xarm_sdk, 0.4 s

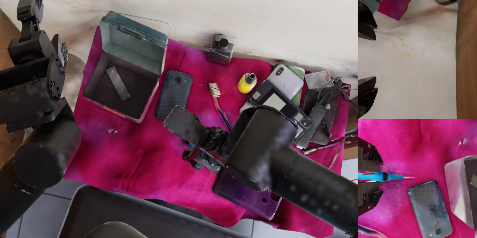R 305 6 27, 8 29 -95, 96 -27 0, 15. L 417 339 262, 68 31 -67, 51 45 73, 62. Camera 200 9 1060, 14 5 -99, 32 -95 0
right.set_servo_cartesian([304.6, 5.6, 27.1, -179.7, -17.4, 74.5])
right.set_gripper_position(152)
left.set_servo_cartesian([417.4, 338.9, 261.6, 132.3, 8.6, 122.0])
left.set_gripper_position(637)

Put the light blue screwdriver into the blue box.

right.set_servo_cartesian([308.5, 6.5, 51.4, -180.1, -17.8, 74.6])
right.set_gripper_position(0)
left.set_servo_cartesian([417.6, 338.6, 261.7, 132.3, 8.6, 121.9])
left.set_gripper_position(638)
